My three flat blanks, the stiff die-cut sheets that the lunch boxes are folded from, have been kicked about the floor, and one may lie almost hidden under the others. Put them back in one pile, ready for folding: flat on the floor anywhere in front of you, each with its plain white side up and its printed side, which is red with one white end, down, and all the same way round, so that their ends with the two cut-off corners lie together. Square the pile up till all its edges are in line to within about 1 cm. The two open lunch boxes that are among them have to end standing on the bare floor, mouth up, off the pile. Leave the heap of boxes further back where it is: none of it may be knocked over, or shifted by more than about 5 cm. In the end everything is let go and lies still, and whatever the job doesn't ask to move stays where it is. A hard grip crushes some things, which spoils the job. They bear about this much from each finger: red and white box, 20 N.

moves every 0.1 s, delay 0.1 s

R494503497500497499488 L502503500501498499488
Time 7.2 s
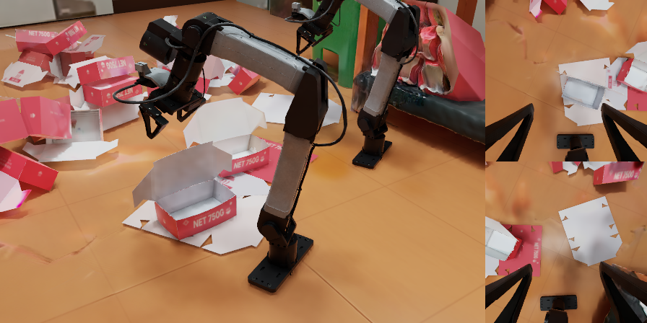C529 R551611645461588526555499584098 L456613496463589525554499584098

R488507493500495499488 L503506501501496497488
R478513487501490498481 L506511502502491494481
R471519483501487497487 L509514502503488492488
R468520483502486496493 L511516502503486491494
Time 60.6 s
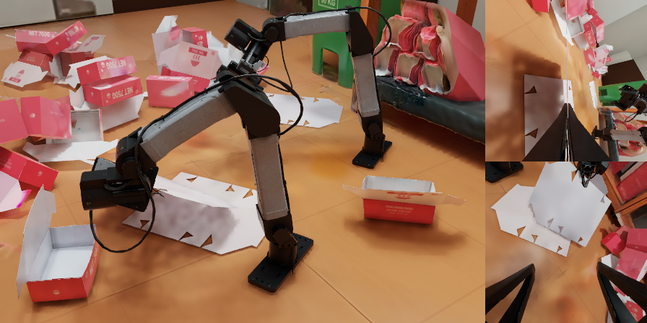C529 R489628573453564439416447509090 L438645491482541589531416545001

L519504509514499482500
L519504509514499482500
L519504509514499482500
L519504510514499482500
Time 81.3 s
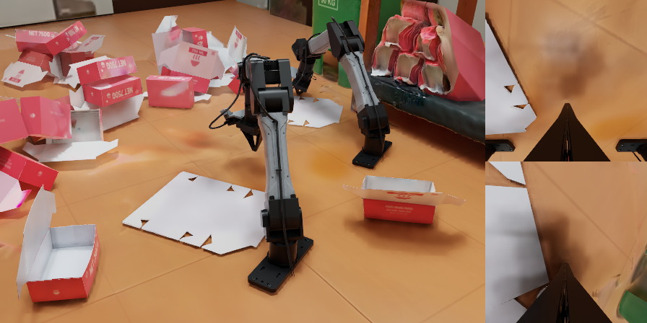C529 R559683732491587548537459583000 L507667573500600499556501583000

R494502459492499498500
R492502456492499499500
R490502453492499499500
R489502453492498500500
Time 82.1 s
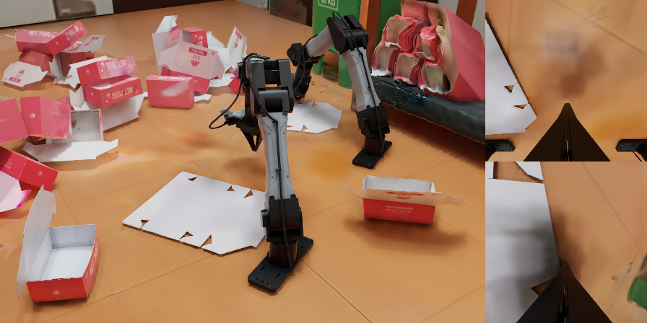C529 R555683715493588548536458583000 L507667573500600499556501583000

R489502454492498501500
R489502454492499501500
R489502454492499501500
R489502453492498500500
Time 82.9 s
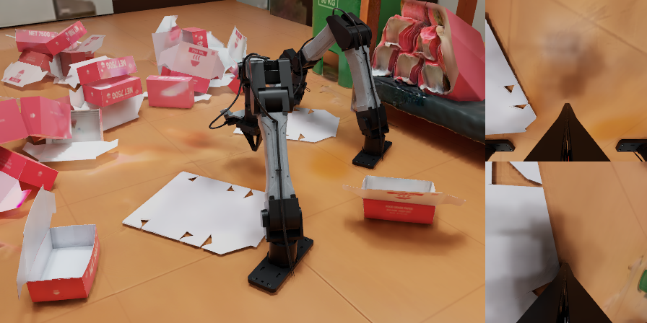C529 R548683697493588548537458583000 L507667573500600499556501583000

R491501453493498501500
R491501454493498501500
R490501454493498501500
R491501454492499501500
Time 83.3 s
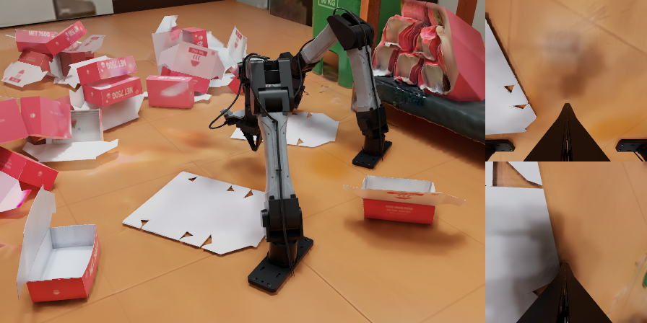C529 R545683688493588548536458583000 L507667573500600499556501583000

R491501455492499500500
R492501454492499500500
R492501454492498500500
R493501453492498500500
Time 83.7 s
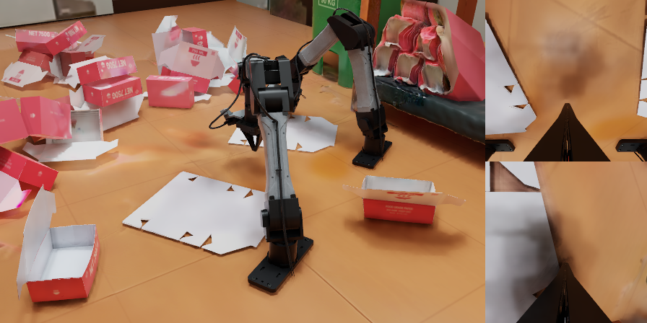C529 R541683679493587548537457583000 L507667573500600499556501583000

R494501454492498500500
R494501454492499501500
R494501454492499501500
R494501454492499500500
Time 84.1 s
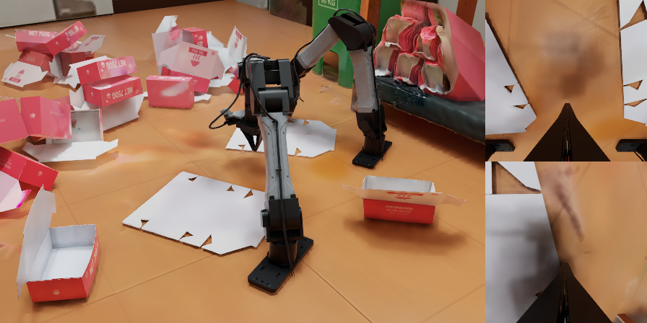C529 R538683670493587548537457583000 L507667573500600499556501583000

R494501454492499500500
R495501454492499500500
R496501454491499500500
R496501454491499500500
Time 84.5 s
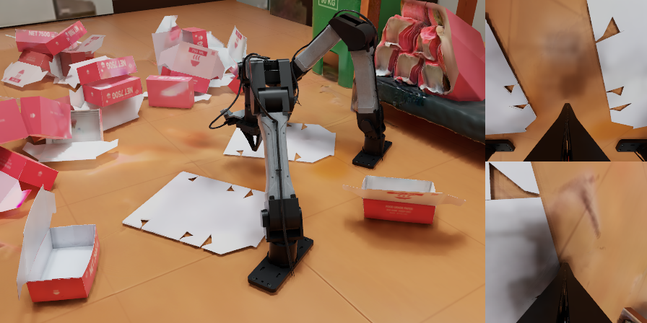C529 R534683661493587549537457583000 L507667573500600499556501583000

R496501455491499500500
R496501454491498500500
R498501458491498500500
R499501462491499501500
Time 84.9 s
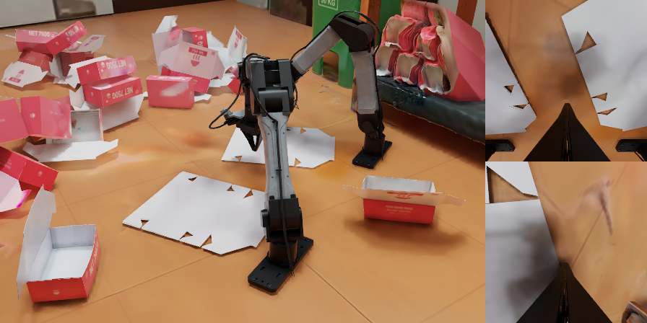C529 R531683652493587549536457583000 L507667573500600499556501583000

R502501471491499501500
R503501476491499500500
R504499482491498500500
R505496485491497500500
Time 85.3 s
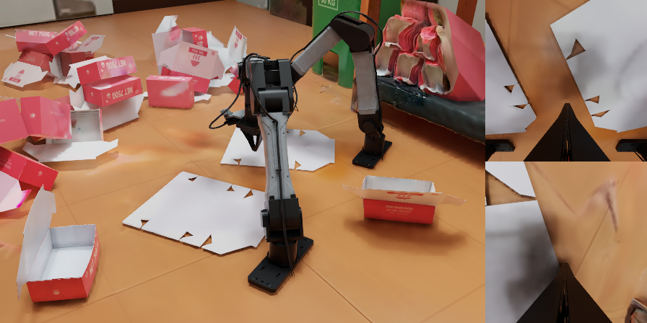C529 R531683650493587549538457582000 L507667573500600499556501583000

R506490488491497499500
R507483492491497499500
R506470493492497500500
R504457495494497501500
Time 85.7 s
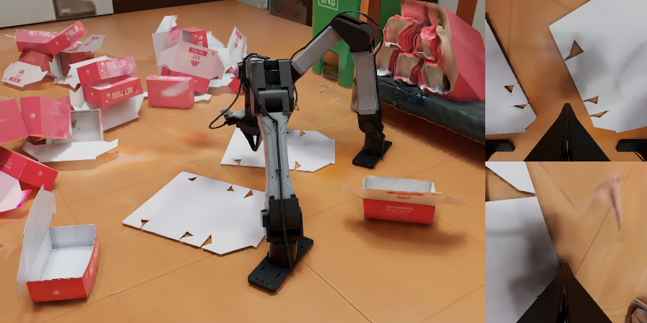C529 R533683648495590543536461585000 L507667573500600499556501583000

R499447497497497503500
R491438502501497506500
R489445504502498508500
R492456503502498507500
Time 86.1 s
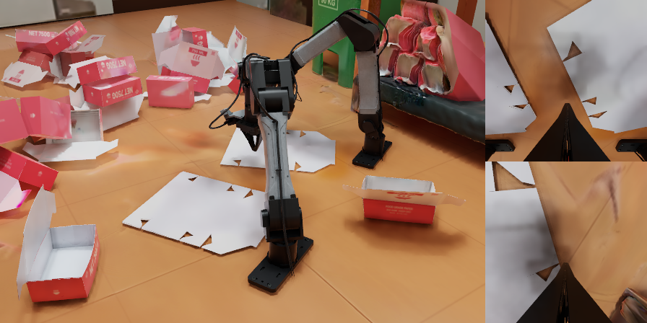C529 R534675647498592539534464587000 L507667573500600499556501583000

R494467502502498506500
R493470503503498507500
R489469505504498509500
R488469506504498509500
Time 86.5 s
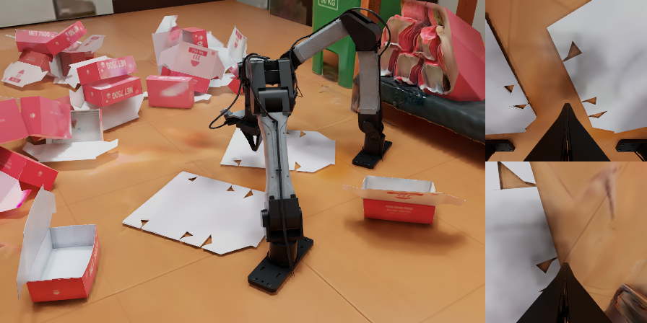C529 R536674646500593538533464587000 L507667573500600499556501583000

R488469506504498509500
R487469506504498510500
R488472506504498509500
R492480504503499507500
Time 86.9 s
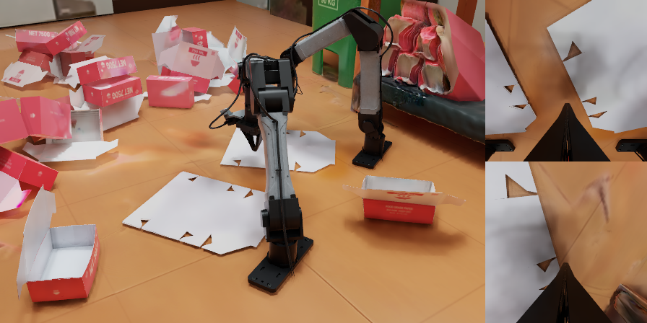C529 R534669647495592540534464587000 L507667573500600499556501583000

R496491502501499503500
R498499501
R499501500
hold
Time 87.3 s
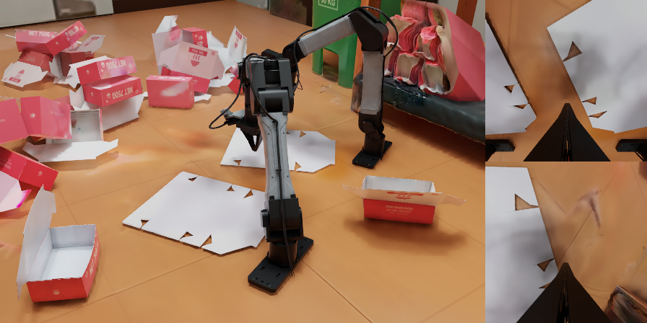C529 R533666647492591541534464587000 L507667573500600499556501583000

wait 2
R500501499498499499514 L501501500500503500500
R500502498496498498513 L503500500500505500500
R502504495490495495523 L506501499500512500500
R504507492485492491514 L508500499500519500500
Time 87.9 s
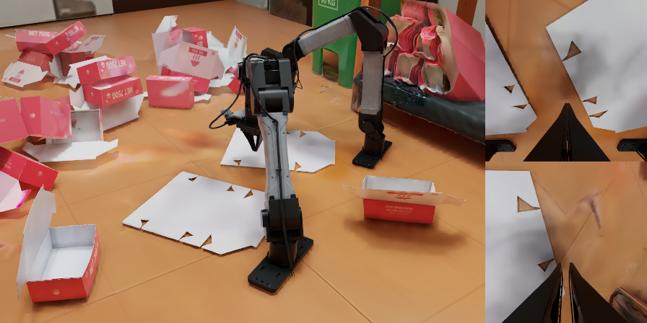C529 R532665647491592538533467588019 L508667573500600499559501581000

R507510487480489488520 L510500499500524500500
R509512482477488487513 L511498500501527500500
R511510478474487488520 L511497500502528500500
R512508476473487489514 L510497500502529500500
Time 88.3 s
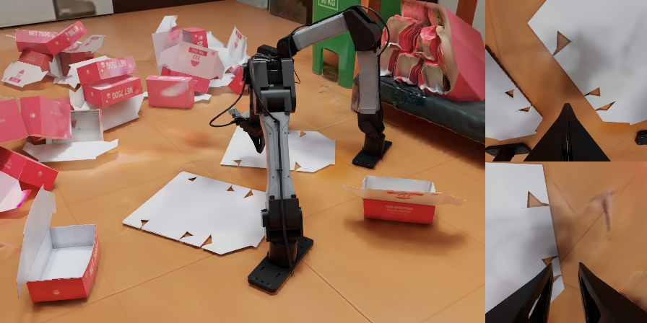C529 R532666646495598521523481596045 L512668572500600497577502564000

R512505475472487490515 L510497502503529500500
R512503474471487491508 L509498503503530500500
R511509475475489493505 L510499503503530500500
R512514477479492494500 L510499503503530500500
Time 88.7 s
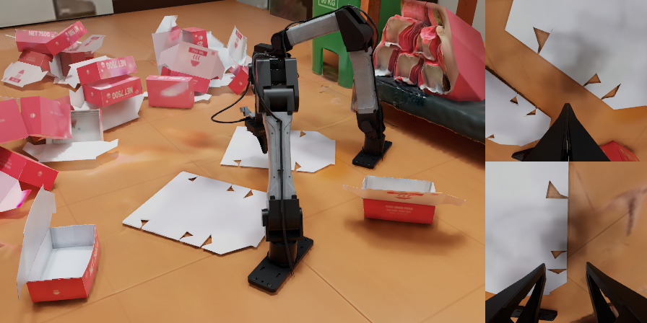C529 R532665643499600499512501599059 L516668570500600497591501540000

R511518480485494494500 L510498503503530500500
R509519485489496495500 L510498503503529500500
R508516488492498496500 L508502504503525500500
R508513490494499496500 L505506504503520500500
